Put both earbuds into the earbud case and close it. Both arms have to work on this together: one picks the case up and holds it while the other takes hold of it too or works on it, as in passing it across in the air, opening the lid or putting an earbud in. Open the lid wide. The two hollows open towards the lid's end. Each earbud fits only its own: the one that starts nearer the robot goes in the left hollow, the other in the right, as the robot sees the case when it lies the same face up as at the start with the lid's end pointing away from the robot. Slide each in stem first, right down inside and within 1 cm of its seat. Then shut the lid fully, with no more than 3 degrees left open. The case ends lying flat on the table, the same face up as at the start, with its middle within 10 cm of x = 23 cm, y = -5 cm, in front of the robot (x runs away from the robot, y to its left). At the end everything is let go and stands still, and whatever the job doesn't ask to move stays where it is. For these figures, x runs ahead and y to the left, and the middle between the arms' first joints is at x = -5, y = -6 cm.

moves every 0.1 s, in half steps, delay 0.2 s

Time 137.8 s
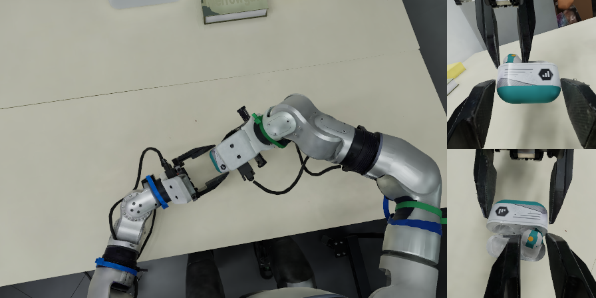C574 R502660294446584494446472580018e569621274 L502662290587500549546536419053e455653223

R497502495 L502496498
R497502495 L502496498
R497502495 L502496498
R497502495
R497502495
R497502495
R497500495498498500514
R497500495498498500506
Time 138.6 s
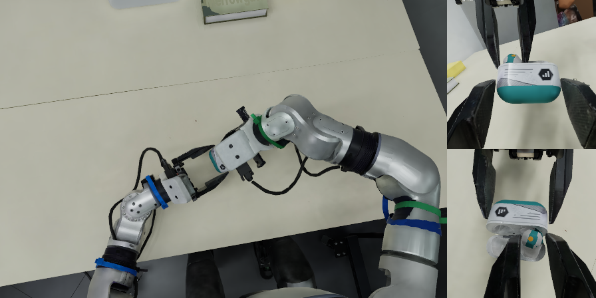C574 R502660294446584494447472580018e569621274 L502662290587501549546536419053e455653223

R502496500
R507492505
R511490504
R515490509
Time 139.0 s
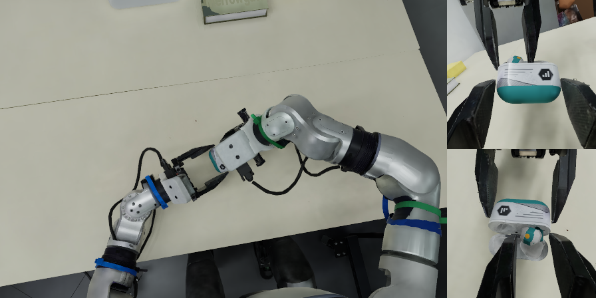C574 R502660294447585493446472579024e569621274 L502662290587500549546536419053e455653223

R516488511
R518490514 L496506501
R518490514 L496508501
R517490516 L493508503
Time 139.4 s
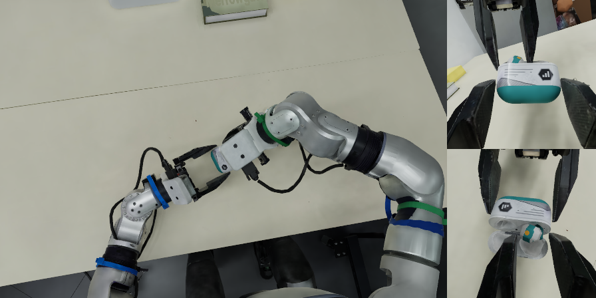C574 R504659294447584492444472578024e570620273 L503661290588499548545538419053e455653223

R520490514 L493508503
R516490513 L493508503
R510492510 L496506501
R505494507 L496506501
